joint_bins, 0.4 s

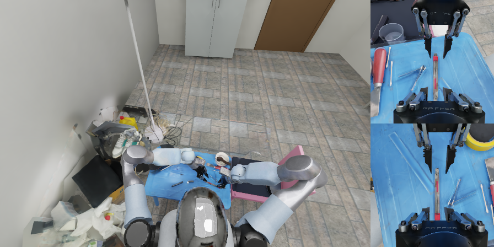R joints -114 -47 44 120 82 -19 -4, 346 -200 54, 10 24 -97, 92 -39 0, 29. L joints 151 71 -92 -87 -53 15 38, 381 -126 53, -22 -52 -83, -92 39 0, 30. Camera -46 48 1253, 62 0 -79, 2 -100 2

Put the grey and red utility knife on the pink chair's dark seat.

120 125 131 125 129 130 132 57 130 128 128 129 129 126 127 16
